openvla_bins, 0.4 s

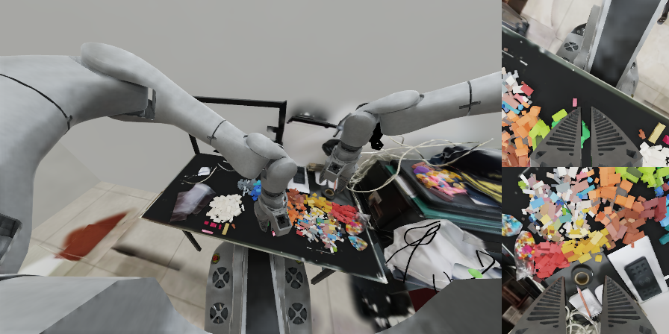R 357 84 634, 16 63 76, -69 -48 54, 70. L 67 242 554, 1 74 67, -96 19 -19, 15. Base. Camera 597, -1 -75 -67

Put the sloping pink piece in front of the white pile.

128 128 128 128 128 128 152 140 127 128 129 123 124 31 128 128 128
